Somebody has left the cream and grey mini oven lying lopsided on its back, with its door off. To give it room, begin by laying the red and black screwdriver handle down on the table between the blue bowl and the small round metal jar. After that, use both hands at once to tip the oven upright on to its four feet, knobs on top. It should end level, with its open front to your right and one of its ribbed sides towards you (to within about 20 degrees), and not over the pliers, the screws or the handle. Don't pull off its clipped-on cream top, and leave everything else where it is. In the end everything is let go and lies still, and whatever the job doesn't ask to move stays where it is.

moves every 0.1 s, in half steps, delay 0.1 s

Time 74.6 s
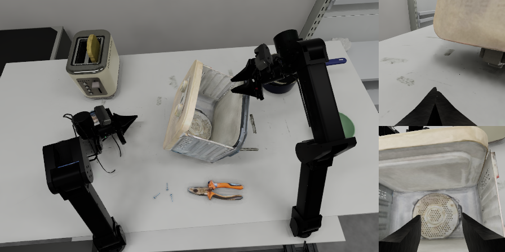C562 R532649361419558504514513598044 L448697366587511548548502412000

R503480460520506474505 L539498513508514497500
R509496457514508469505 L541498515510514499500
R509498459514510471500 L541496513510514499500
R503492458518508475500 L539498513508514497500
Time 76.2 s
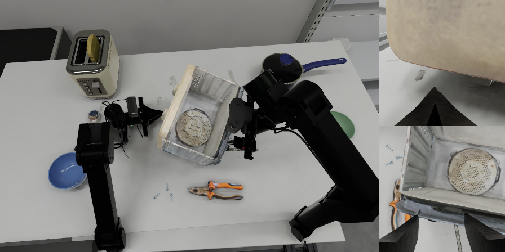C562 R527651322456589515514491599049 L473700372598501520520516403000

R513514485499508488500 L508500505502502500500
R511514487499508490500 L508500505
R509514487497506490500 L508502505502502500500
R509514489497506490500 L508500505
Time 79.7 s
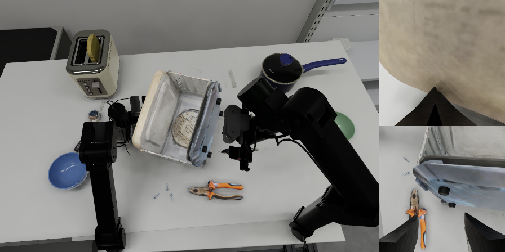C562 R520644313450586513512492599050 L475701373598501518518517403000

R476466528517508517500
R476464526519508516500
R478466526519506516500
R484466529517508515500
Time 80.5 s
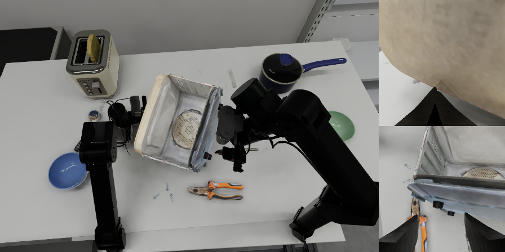C562 R517643313449585514513492599050 L475701373598501518518517403000

R492468529517508513500
R494472522513506513500
R497482514507504509500
R497492508
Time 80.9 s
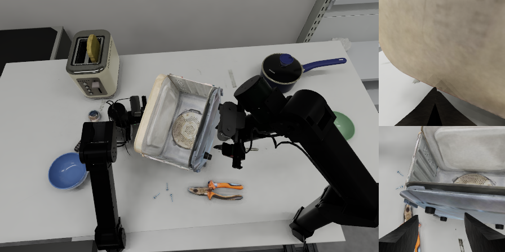C562 R516639316444581520516486598050 L475701373598501518518517403000

R498498506
R498498504
hold
hold
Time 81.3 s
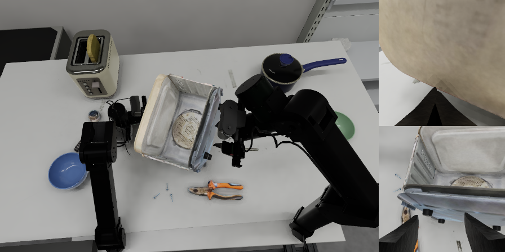C562 R516639317444580521517486598050 L475701373598501518518517403000

hold
R478506494502500496500 L494500500
R457512489505502492500 L488500499498498500500
R439520481507506489500 L484502497496498500500
R435522483509508489500 L482502495494496498500
R441522485509510489500 L484504495494496498500
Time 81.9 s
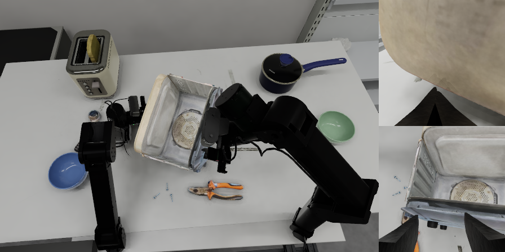C562 R506642313450582526517481597050 L473701373598501520519516403000

R445530486509512489500 L484504495496496500500
R447540484507512485500 L482510495492496499500
R449540486507512487500 L482508495492496499500
R457550489505512484500 L490504495
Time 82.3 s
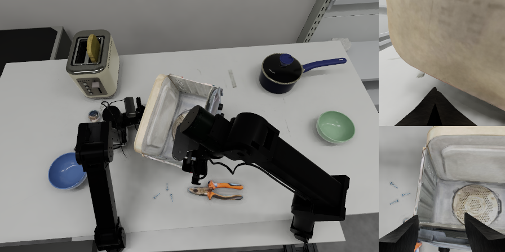C562 R494649310458585532521474594050 L470701372597501522522513403000

R461556489505512482500 L498502496
R465556489505512482500
R469560491505512482500 L502502498
R472556494507512487500 L502504498
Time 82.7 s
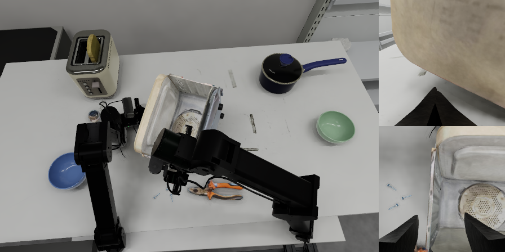C562 R486660308469587538524469592050 L469701372597501523523513403000

R476550496505510488500 L502504498
R486532499505506492500
R493528507502504494493
R497526512502502496493
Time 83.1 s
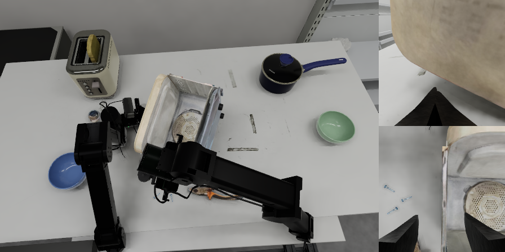C562 R483667307475588541525465590046 L469701372597501523523512403000

R497526512
R499520510
R499510508500500498500
R499510508500500498495
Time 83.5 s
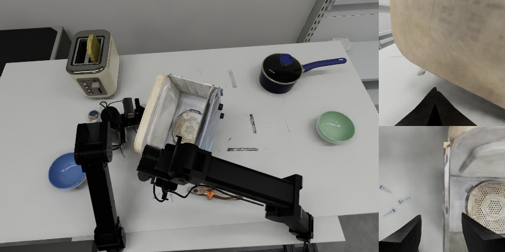C562 R482671309476588541526465590043 L469702372597501523523512403000

R502514506500500498495
R500520506
R500514506
R500508504
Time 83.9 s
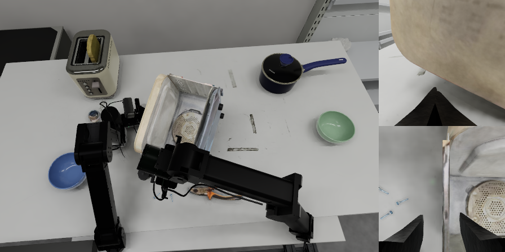C562 R482674310477588541526465590039 L469702372597501523523512403000

R500504500500498500462
R500502498500498498462
R502500498500498498478
R501502492
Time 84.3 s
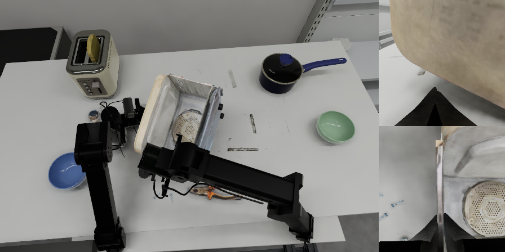C562 R482674312477588543528464589003 L469702372597501523523512403000

R501504492
R501504492
R500504494
R500504494
R500504494
R500502494
R500502494
R500502494
R498502496
R498502496
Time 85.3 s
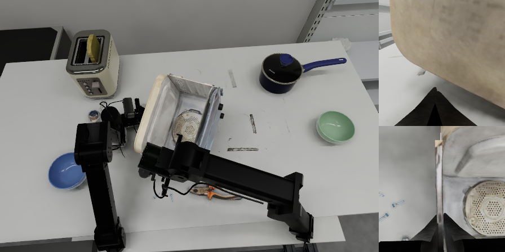C562 R482674312477588542528464589003 L469702372597501523523512403000

R498502496
R498502496
R498502496
R498502496
R498502496
R498500496
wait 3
R504496500496500502498
R508492505494502502498
R515486507490502503498
R523480512488504505498
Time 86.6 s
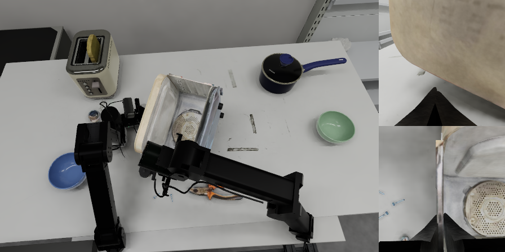C562 R483674312477589540525466591003 L469702372597501523523512403000

R529476516485504509498
R535472519487504511498
R536470521487506513498
R538470523487508513498
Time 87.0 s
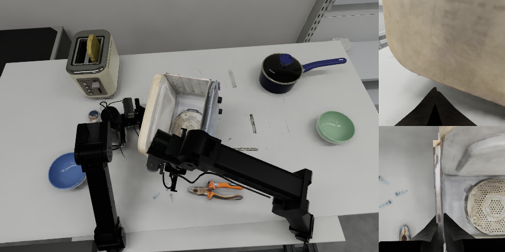C562 R488671313473591531519474595003 L469702372597501523523512403000

R540474523485508511498
R544476522485506509498
R547480520485506507498
R549482520486506505498
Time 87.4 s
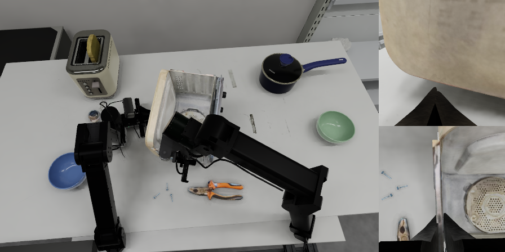C562 R493667316466592522516483597003 L469702372597501523523512403000

R551484518486506503498
R555486516486506503498
R557488515486506501498
R557490515486506499498
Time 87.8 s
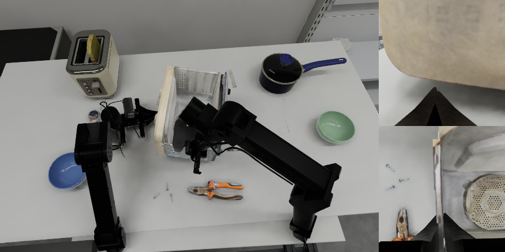C562 R500664319462591514511490599003 L469702372597501523523512403000

R559492513488506499498
R561494511488506497498
R563496511488508495498
R563496509488508495498
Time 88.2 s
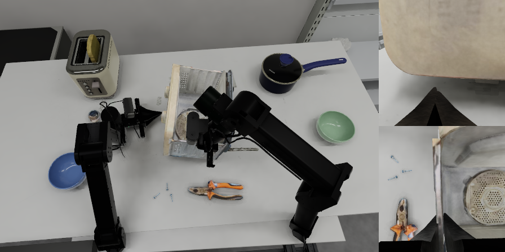C562 R506663321460591507506495600003 L469702372597501523523512403000

R564500507490508495498
R562500505490510495498
R548502502493514493498
R548502502493518493498
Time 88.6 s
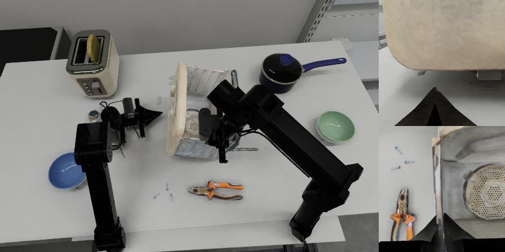C562 R512663322457590503501497600003 L469702372597501523523512403000

R552504500493518491498
R554504502491520491498
R550504502491520489498
R548506500493520489498
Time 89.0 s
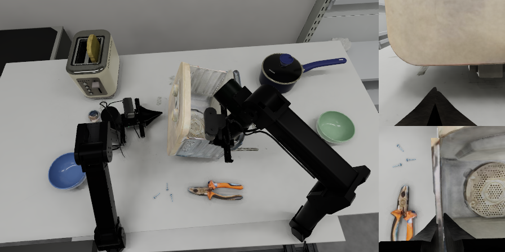C562 R515663322456590502500497600003 L469702372597501523523512403000

R550506498493520487498
R552506500493522487498
R552506500491522487498
R546506500493520487498
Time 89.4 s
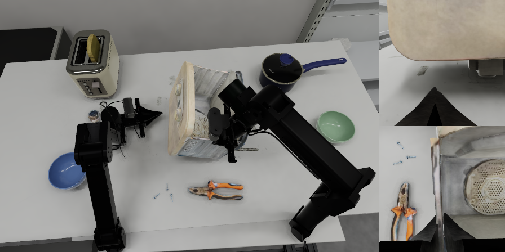C562 R517663322456590502500497600003 L469702372597501523523512403000

R540506499493520487498
R538506499493520487498
R536504499493520487498
R536504499493520487498
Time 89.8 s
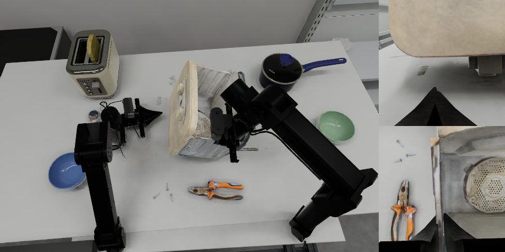C562 R518663322456590502500497600003 L469702372597501523523512403000

R536504499493520487498
R530504498493518489498
R526504500493516491498
R520504500494512494498
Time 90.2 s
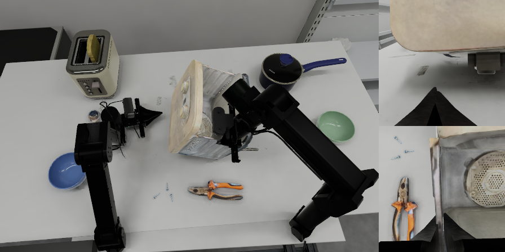C562 R521663322459591503506499600003 L469702372597501523523512403000

R510502499496506496498
hold
hold
hold
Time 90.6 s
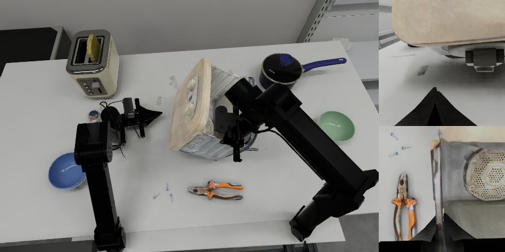C562 R522663323461592503509500600003 L469702372597501523523512403000

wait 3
R500500500500500500498 L524494504500502500500
R502500502502500498498 L550490508500504498500
R502500504 L571490514
R502500506504500498498 L573490520504502496500
R503500508506498498498 L571494522502502496500
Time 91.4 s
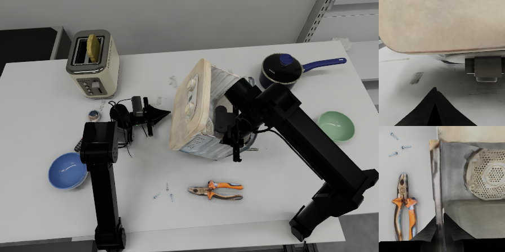C562 R522663323461592503509500600003 L481701373598500519519511402000

R503500508506498498498 L543496515
R507500509506498500498 L545498514
R511500509508498503498 L559498519
R511500509508498503498 L567498519
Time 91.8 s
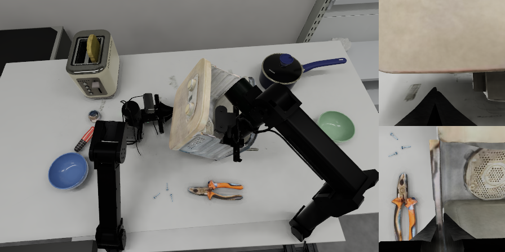C562 R523663323460592504509500600003 L491700376598499518518511402000

R511500509506496502498 L559490513502500496500
R513500507506496502498 L541480515503498492500
R531502511505496510498 L529476512501504492500
R547504514505496518498 L523476512496512494500
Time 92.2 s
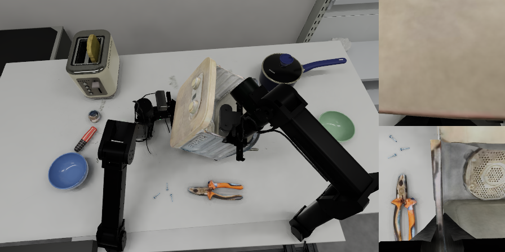C562 R526663324455589504512501599003 L501697377599496517517511402000

R559510513506494523498 L526480506496516498500
R563514511510494523498 L528478502496514498500
R561516511512494527498 L530480500496512498500
R559520511514496527498 L530480498498510498500
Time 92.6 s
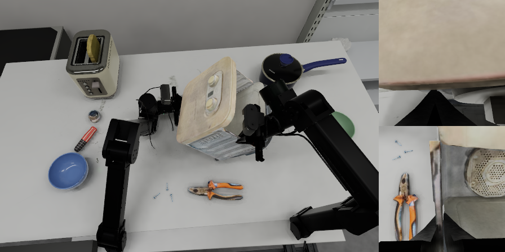C562 R537665323440580503511505599003 L506693378600494507508509401000

R557524511514498527498 L530480498498510498500
R555526512516500527498 L532480501500508498500
R549530512516500523498 L530486500498508498500
R545530512516500521498 L528488498500506500500
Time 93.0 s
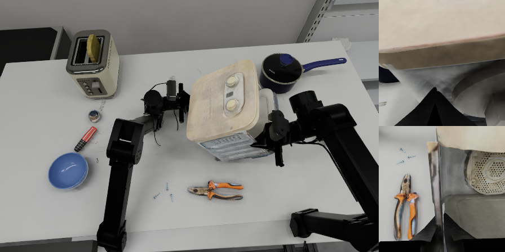C562 R548669322425566505512506599003 L512689378600492501502509400000

R539530511519500518498 L524488498500504500500
R535530509521500514498 L524486498500504498500
R531530509521500512498 L520482498504504498500
R529530510521500510498 L518484497
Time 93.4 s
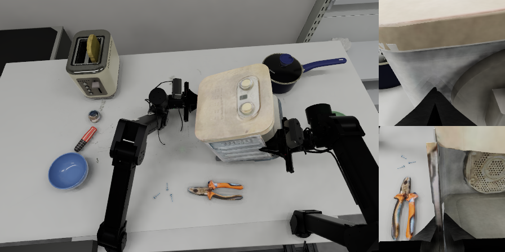C562 R554673320417555509513504599003 L517687377600492498499509400000

R529530512519500508498 L518490499500504498500
R529528514520500506498 L518486499
R531530516517500507498 L520486500502502498500
R533530517517502507498 L522490500502502498500
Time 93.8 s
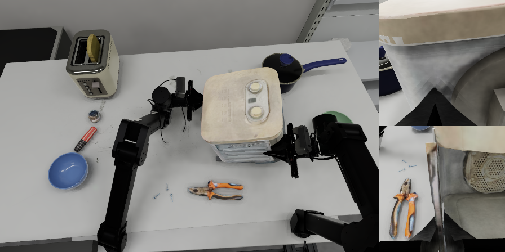C562 R558677319412546510513504599004 L520685376600492495496509401000

R535530519519502508498 L524488502
R536530521521502508497 L524490504500502498500
R536532521521504508497 L526492504
R534532523521504508497 L526494504500500496500
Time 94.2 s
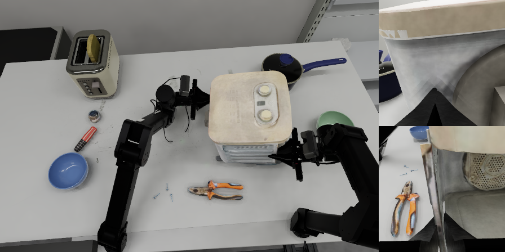C562 R562681318408536512515507599005 L524683376599491493494511401000

R526526522522502502497 L518498503
R522524522524502502497 L516498503
R522524524526502502496 L514496503498500500500
R522524524526504502496 L516496503
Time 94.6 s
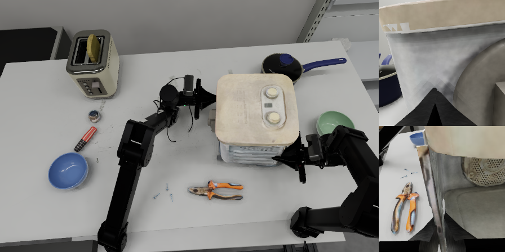C562 R565684318406531512516509598005 L527682376599490492493510401000

R518520524526504500496 L512500505
R518518524526504500496 L510500505500500498500
R518520524526506502496 L512498505
R518520524526506504496 L514496503
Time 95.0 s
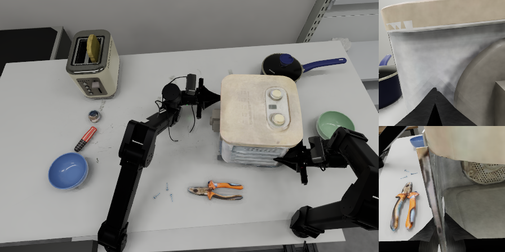C562 R567686318405527513516509598005 L529682376599490491492510401000

R516516523526506502496 L512494503
R512512525526506500496 L506498504
R510508525526506498496 L504500504
R510508525526506498496 L502498504
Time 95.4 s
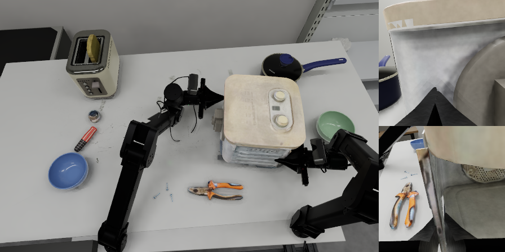C562 R568687318404525513516509598005 L531682376599490491492509401000

R508508525524506496496 L502498504
R508506525524506496496 L502498506
R508506525524506496496 L502498504
R508506525522506498496
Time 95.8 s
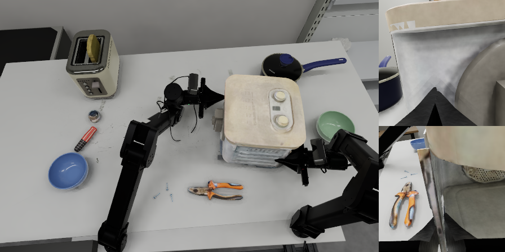C562 R568687318404525513516508598005 L531681376599489492493510401000

R508506525522506498497
R508506525522506498497
R508506525522506498497
R506506525522506498497
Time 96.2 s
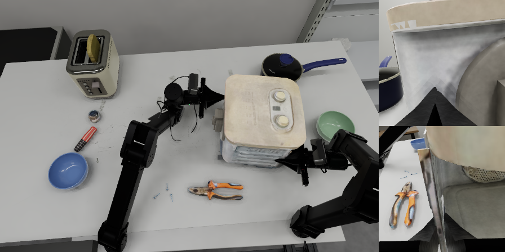C562 R568687318404525513516508598005 L531681376599489492493510401000

R506504525522508498497
R506504525522508498497
R508504525522506498497
R506504525522506498497
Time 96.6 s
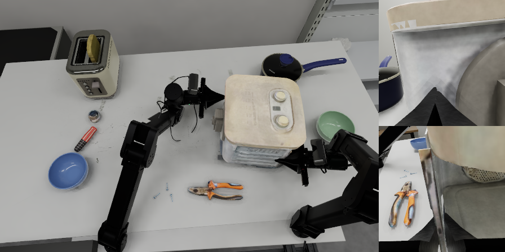C562 R569687318404525513516507598005 L531681376599489492493510401000

R506504525522506498497
R506504525520506498497
R506504525520506498497
R503502514516506499517
R500500502512504499517
R500502500512502497535 L482500503
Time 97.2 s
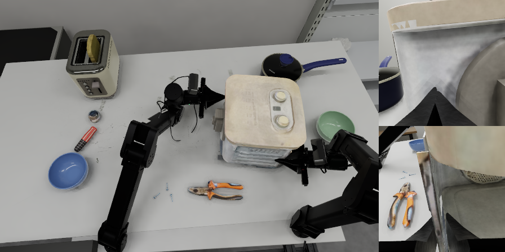C562 R568686319404522518519507598019 L531681376599489492493510401000

R502512494511496493525 L464498503
R516512497513500487513 L440498501500502500524
R528510498514504481500 L421496506500502500524
R524514496512502481500 L442492501502502500516
